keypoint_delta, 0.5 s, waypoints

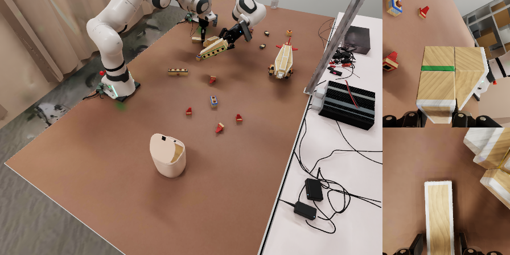R 63 832 1507, -2 100 1, -12 1 -99, 49. L 142 685 1159, -78 35 -52, -49 -86 15, 32. Camera 848, -3 78 62, 100 3 0

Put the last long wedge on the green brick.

R501500500504502502506500493 L500500500516528495484473505
